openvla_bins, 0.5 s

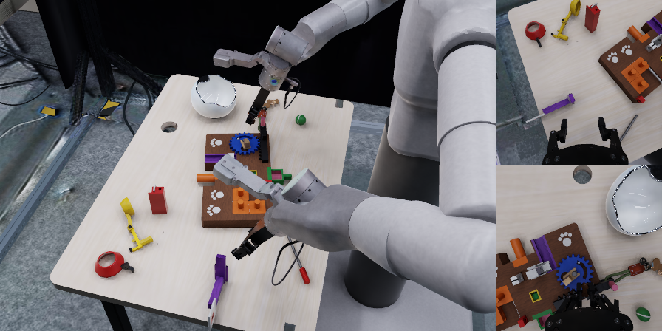R 8 -125 1322, -32 56 76, 35 -68 65, 11. L -3 152 1006, -41 39 82, 56 -60 57, 53. Camera 984, 0 -69 -72

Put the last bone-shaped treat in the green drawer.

148 162 113 128 123 120 2 127 130 127 127 129 128 192
